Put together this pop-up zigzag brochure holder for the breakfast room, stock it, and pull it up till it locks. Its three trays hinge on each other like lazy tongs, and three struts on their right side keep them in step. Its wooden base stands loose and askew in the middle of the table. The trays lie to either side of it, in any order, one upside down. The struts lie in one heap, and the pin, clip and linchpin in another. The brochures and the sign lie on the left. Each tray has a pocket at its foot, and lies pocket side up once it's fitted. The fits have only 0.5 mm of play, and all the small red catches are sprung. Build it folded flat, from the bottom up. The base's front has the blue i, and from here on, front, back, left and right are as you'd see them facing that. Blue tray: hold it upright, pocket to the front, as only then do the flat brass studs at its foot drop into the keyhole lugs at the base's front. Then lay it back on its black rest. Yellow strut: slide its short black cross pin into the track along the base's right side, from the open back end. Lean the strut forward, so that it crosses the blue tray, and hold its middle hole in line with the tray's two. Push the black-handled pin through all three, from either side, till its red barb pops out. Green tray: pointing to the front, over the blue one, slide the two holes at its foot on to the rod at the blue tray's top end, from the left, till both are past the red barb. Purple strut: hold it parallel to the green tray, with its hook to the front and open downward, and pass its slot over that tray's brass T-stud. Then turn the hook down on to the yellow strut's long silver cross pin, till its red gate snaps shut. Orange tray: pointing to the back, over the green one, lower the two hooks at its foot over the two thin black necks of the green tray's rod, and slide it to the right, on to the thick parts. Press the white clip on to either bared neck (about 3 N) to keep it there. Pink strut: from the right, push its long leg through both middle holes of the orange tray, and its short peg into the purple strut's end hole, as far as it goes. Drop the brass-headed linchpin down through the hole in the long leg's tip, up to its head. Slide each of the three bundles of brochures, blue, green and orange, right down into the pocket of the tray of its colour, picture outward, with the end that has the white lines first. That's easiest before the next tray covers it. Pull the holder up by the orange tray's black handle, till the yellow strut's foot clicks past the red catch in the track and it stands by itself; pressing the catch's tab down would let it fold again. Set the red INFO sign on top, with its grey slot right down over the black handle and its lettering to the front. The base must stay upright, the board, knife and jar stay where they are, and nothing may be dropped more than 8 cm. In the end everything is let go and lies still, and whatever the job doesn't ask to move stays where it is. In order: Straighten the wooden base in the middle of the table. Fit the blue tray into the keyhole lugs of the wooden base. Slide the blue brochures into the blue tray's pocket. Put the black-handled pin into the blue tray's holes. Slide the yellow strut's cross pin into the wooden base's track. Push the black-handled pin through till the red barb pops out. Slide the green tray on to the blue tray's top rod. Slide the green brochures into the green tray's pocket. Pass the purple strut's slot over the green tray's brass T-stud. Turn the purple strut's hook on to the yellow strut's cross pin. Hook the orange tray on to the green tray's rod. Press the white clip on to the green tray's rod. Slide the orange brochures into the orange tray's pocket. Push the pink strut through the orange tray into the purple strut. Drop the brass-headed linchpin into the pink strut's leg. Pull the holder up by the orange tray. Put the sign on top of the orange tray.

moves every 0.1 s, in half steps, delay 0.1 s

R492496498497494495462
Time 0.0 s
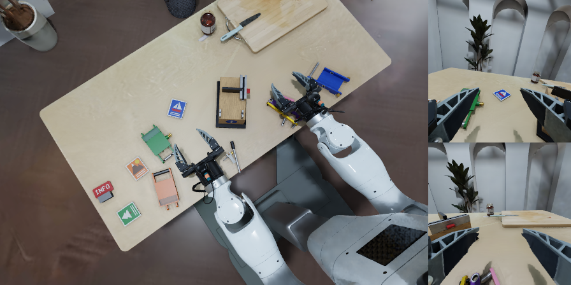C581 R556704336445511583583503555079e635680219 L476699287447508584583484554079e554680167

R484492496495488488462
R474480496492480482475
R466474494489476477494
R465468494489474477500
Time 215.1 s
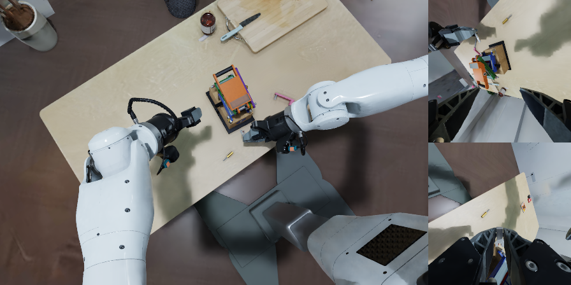C581 R522692283431569479428430507010e638616306 L481668297541574554416553491077e474585193

R512470528469514519491e553524484
R509468529468516521491
R511470529469516519491
R513470530469514519491
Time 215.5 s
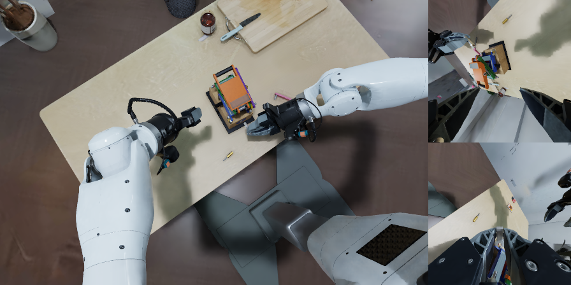C581 R524684288418550471442425533010e649620303 L481668297541574554416553491077e474585193

R513470530469514519491
R513470532469514519491
R511472529469514519491
R511478529473512516491
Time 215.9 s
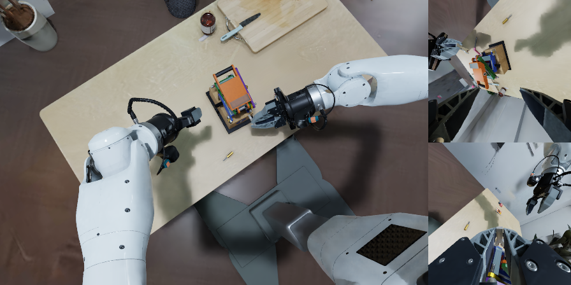C581 R526677293410531469457428555010e654622300 L481668297541574554416553491077e474585193

R510482527476510513491
R503492523486506507491
R500504518495504503491
R496508516497502503491e496514499
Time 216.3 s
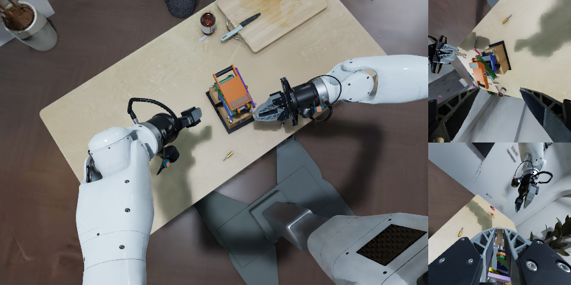C581 R527676298407522471464432564010e655624299 L481668297541574554416553491077e474585193

R495508513
R498506508
hold
hold
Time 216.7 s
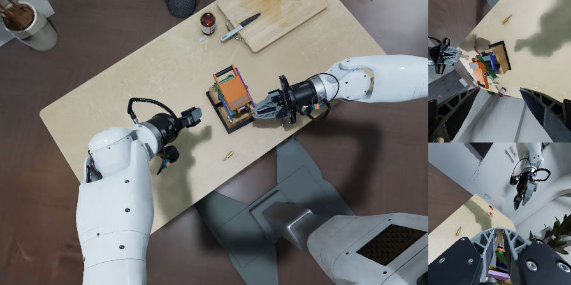C581 R527677299407521471465433565010e654625299 L481668297541574554416553491077e474585193

hold
R498502501499498504491
R493504502499496506491
R491508502500494508491
R491508502500494508491
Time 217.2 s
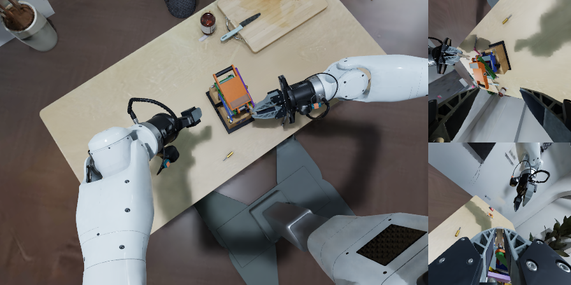C581 R526677299407518469465432564010e653626300 L481668297541574554416553491077e474585193

R495506503
hold
hold
hold
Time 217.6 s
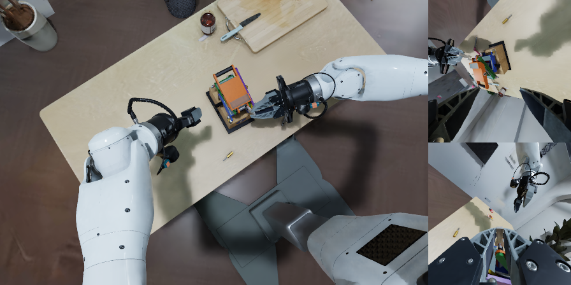C581 R525678299407516467466431564010e651628300 L481668297541574554416553491077e474585193

R499502504
R497506505502502500491
R497506505
R497506503
R497506505
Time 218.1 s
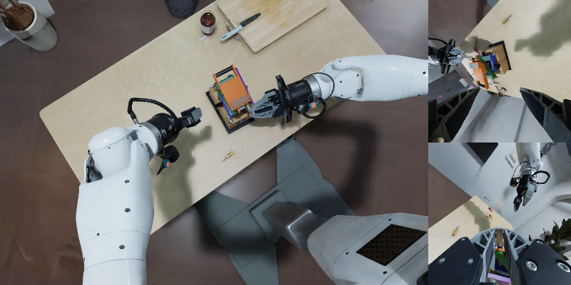C581 R525679300407516468466430563010e650628300 L481668297541574554416553491077e474585193

R497506503
R497504503
R497504503
R497504503
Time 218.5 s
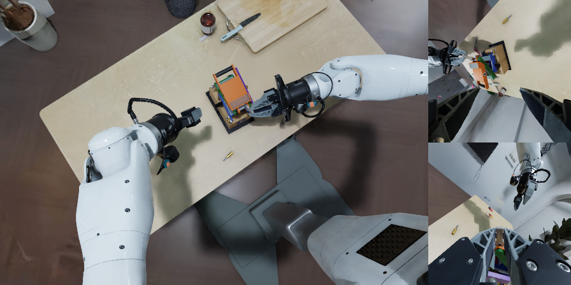C581 R524680301407516468466430563010e649629301 L481668297541574554416553491077e474585193

R499506504
R499506504
R497506505
R497504503
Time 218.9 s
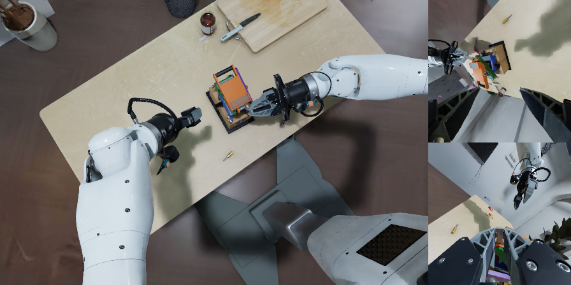C581 R524681302407516467466430563010e648629301 L481668297541574554416553491077e474585193

R499504504
R499506506
R499506506
R499506506
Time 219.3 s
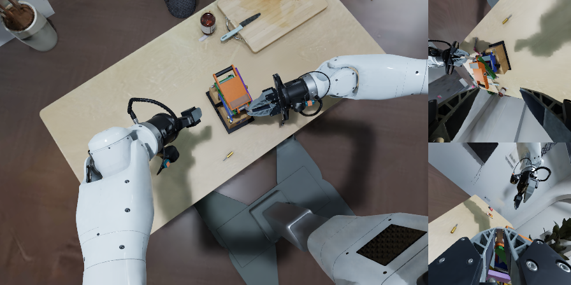C581 R523682302407515467466430563010e648629301 L481668297541574554416553491077e474585193

R499504504
R499504504
R497504503
R497504503
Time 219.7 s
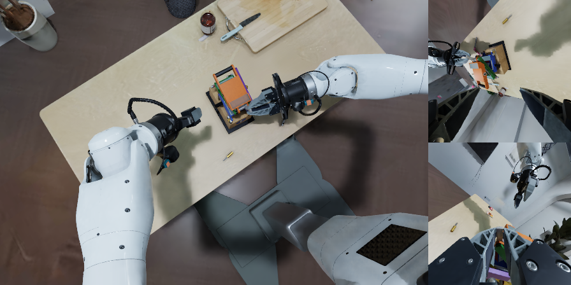C581 R523682303407515467466430563010e647630301 L481668297541574554416553491077e474585193

R499506506
R498506508
R500500500500500500491
hold
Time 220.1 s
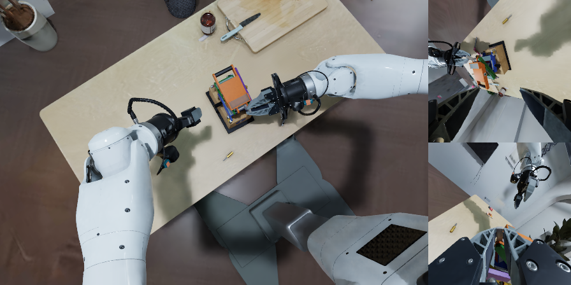C581 R523682303407515467466430563010e646630301 L481668297541574554416553491077e474585193

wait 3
R500500500500500500514
R500500500500500500509
R500500500500500500506
hold
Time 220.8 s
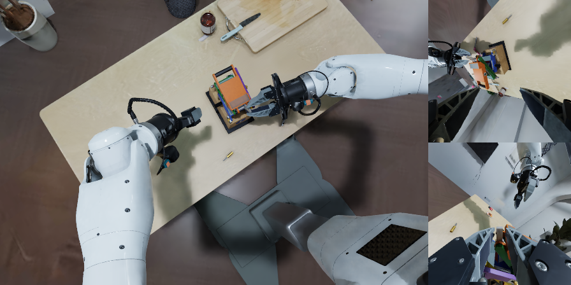C581 R523682303407515467466430563019e647630301 L481668297541574554416553491077e474585193

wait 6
R519498509 L482512488495496503500
R537494515 L464526477490492508500
R552488523 L450536469485488511500
R554482523 L446536466485486511500
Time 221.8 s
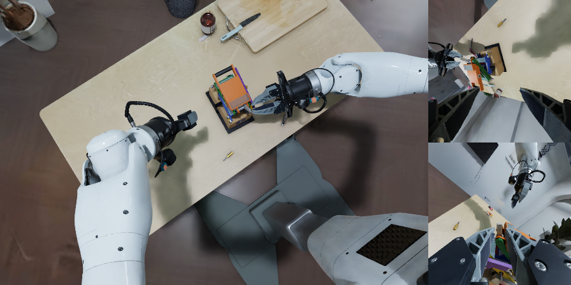C581 R529681305407515467466430563018e651628300 L475672293535579551414549484077e474586192

R551480527 L446536466485486511500
R546476530 L444536466485488511500
R546472532 L444538466485488513500
R543470533e532492485 L446538466485486513500
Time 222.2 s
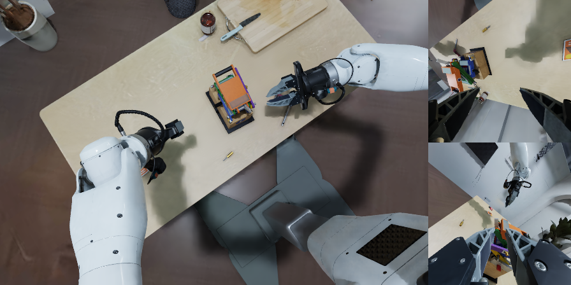C581 R538677310407515466466430563018e657625298 L465678287525585546413540472077e474586192

R538474530e528496486 L449538465485486511500
R532474528 L447540465483488510500
R529476524 L449540465483488510500
R523478522 L449540465485488513500
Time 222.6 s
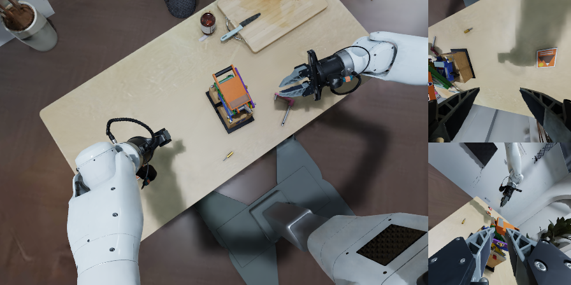C581 R546671316407515466466431563018e662623296 L453687280512592537413528459077e474586194

R518482519 L447540465485488513500
R517486516 L449540465485488511500
R510492511 L446540466485486513500
R503498505e505510495 L447542465483486512500
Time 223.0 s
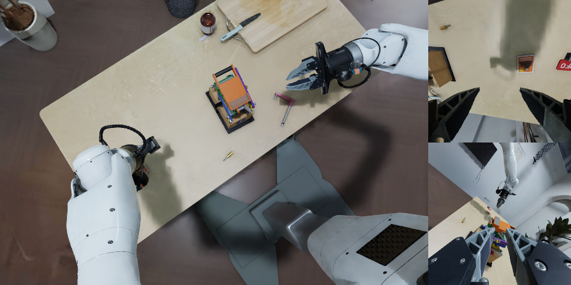C581 R549669319407515467466430563018e663622295 L442694273501596528416516448077e474588197

Re503512495 L452540468485488511500
L470526478490494506500
L475524484492494506500e505506524
L475522486492494506500e504506526
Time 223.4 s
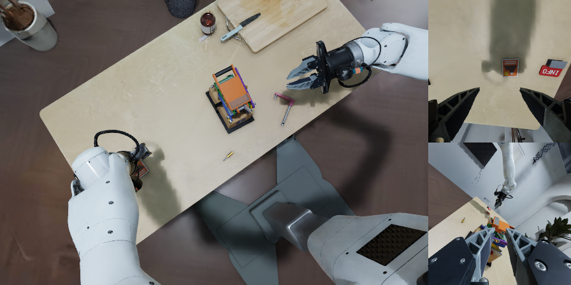C581 R549668318407515467466430563018e664623294 L435700268494598521419508442077e474590201

L476524482490494506500
L479520485493496504500
L486516488495498505500
L489514493
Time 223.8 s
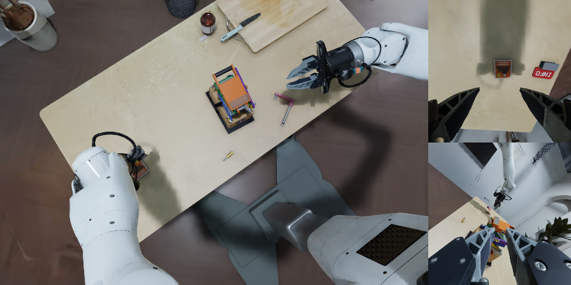C581 R549668319407515467466430563018e664623294 L431704265490598516421502439077e474592204

L494514499498498501500
L496516501
Re503512495 L496516501
Re503514495 L496514501
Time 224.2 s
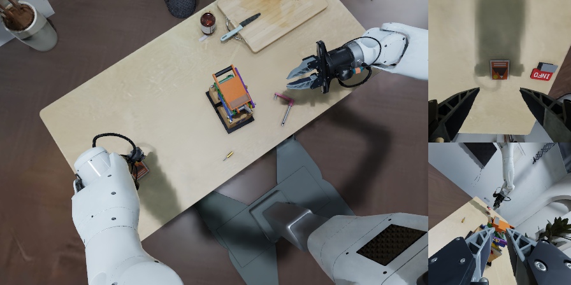C581 R549669319407515467466430563018e664623294 L430707265489598514421501438077e474594206

L498512501
L499506504
hold
hold
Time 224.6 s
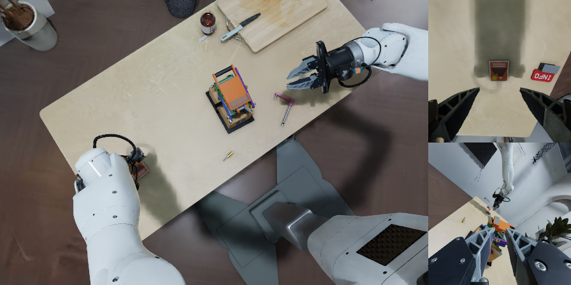C581 R549669319407515467466430563018e664624294 L429708265489598514421500438077e474595206

hold
hold
hold
hold
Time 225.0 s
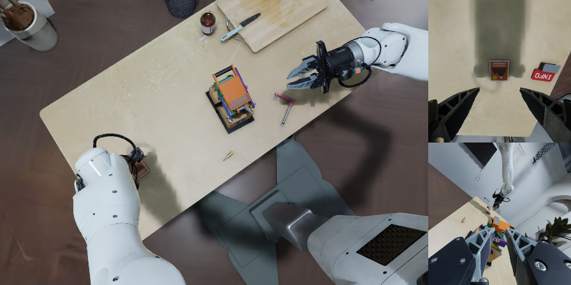C581 R549669319407515467466430563018e664625294 L429708265489598515421500438077e474595207

hold
L500518502498500500500
L497536503
L497550503
L497550503
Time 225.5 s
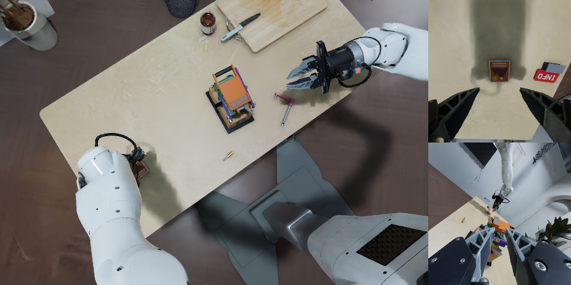C581 R549669319407515467466430563018e664625294 L429713266489598514421500439077e474598209

L497544503
L497534503
L498526501
L500522502
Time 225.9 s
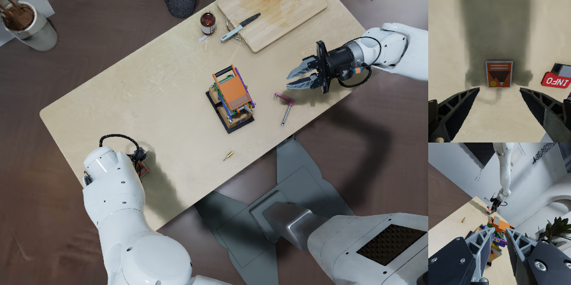C581 R549669319407515467466430563018e664625294 L428720267489598514421500439077e474604212

L500518502
L500516502
L500512502
L500512502
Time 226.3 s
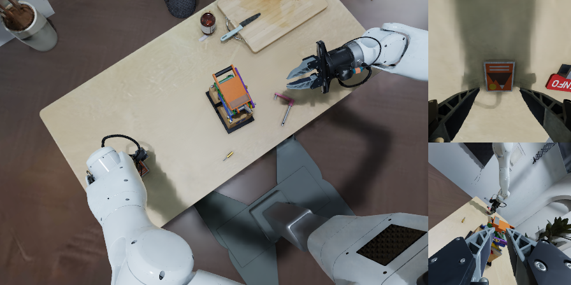C581 R549669319407515467466430563018e664625294 L428724267489599514421500439077e475608214

L498514501
L498512501
L500506500
hold
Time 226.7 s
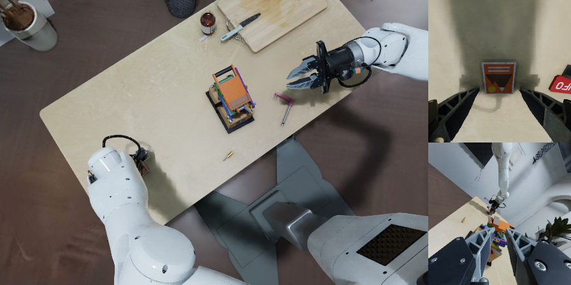C581 R549669319407515467466430563018e664625294 L427726267489598514421500439077e475610215

hold
hold
L500502500498500500460
L500502500498500500460
L500502498500500500460
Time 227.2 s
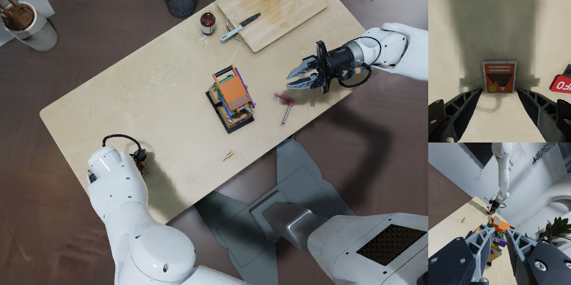C581 R549669319407515467466430563018e664625294 L428726268490599513421500439055e475610215

L501502496500500500460
L501502496500500500460
L500502498498500500460
hold
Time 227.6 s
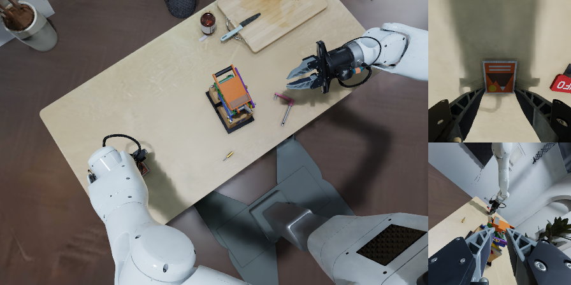C581 R549669319407515467466430563018e664625294 L428726268489599514421500439055e475610215

hold
hold
hold
R499504494507496498522 L500476500
